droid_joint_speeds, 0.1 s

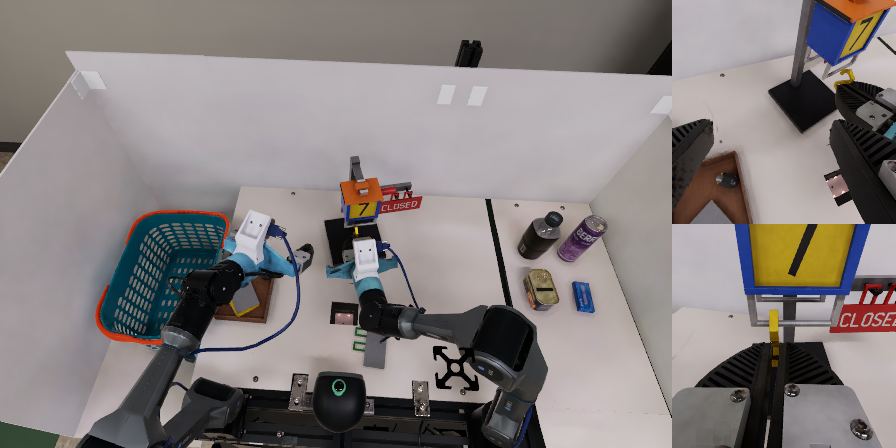R joints 58 104 -51 66 -51 -38, 372 15 145, 94 21 -27, 22 -97 0, 6. L joints -14 55 -45 -21 31 22, 305 175 232, 75 -36 -56, -39 -92 7, 96. Camera -142 44 952, 57 2 -82, 6 -100 1

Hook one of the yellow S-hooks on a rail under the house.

[-0.09, 0.09, -0.11, -0.07, 0.07, 0.01, 1.00, 0.00, 0.00, 0.00, 0.00, 0.00, 0.00, 0.00]
